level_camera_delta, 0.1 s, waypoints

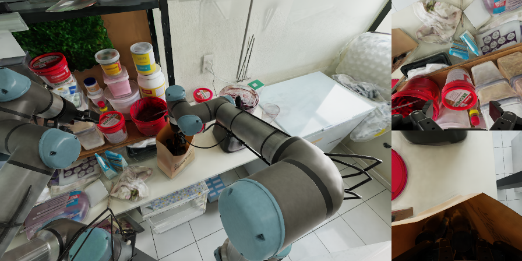R -72 717 526, 1 100 0, 31 0 -95, 32. L -415 496 463, -2 88 47, -100 -1 -3, 87. Camera 907, 0 76 65, 100 0 0

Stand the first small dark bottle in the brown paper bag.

R499507500500501500468
